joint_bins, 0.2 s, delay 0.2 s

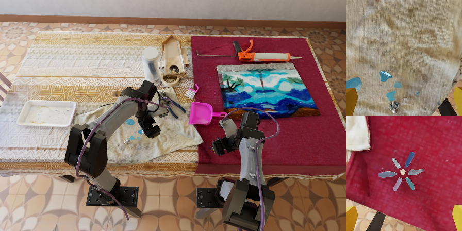R joints -17 62 39 -51 -14 -40, 214 -256 96, 33 14 -93, 42 -91 1, 92. L joints -24 93 72 -61 5 34, 285 87 123, 9 -14 -99, -85 -52 0, 93. Camera -148 -16 955, 50 0 -87, 1 -100 1

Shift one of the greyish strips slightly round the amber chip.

128 128 128 128 128 128 255 128 128 128 128 128 128 254
